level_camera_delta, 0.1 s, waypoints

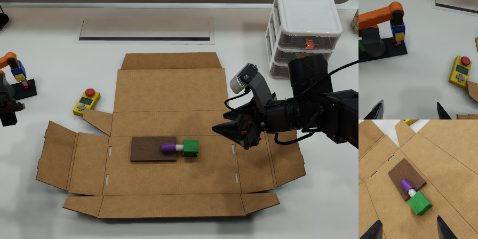R 85 581 401, -80 54 25, 48 34 81, 51. L -351 553 424, 4 62 78, 98 -16 7, 50. Camera 698, 0 82 58, 100 0 0

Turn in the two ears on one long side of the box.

R582515386446567487499 L586508383460519472501
